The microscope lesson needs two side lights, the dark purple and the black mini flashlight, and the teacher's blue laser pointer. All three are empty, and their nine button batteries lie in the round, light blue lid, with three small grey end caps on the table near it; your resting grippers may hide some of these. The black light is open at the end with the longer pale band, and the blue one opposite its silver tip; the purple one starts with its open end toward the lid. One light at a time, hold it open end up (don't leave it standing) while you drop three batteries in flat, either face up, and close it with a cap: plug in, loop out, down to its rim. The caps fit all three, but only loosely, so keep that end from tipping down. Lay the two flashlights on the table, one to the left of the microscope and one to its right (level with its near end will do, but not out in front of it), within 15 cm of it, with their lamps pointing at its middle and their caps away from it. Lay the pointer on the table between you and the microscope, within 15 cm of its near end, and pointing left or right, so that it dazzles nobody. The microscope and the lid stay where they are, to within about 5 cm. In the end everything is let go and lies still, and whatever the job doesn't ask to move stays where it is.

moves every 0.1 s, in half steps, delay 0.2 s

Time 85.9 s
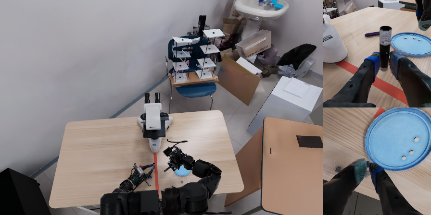C556 R513804342501600498579501561008e556738312 L483803345580501560560500420011e438757285

R413446515
R426468508e448484540
R448484502e459484531
R462486504
R466494504
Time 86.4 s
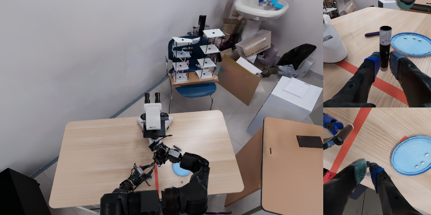C556 R493791345499600499579501562008e543737321 L483803345580501560560500420011e438757285

R474502499
R480504498
R484504500
R484504500
R490502501
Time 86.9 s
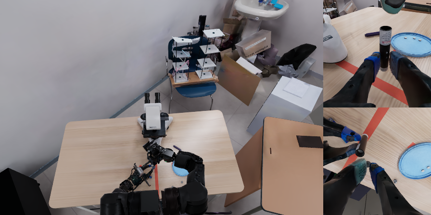C556 R485791345500600499579501562008e537736324 L483803345580501560560500420011e438757285

R490504501
R492508501
R488508499
R494506499
R498502498
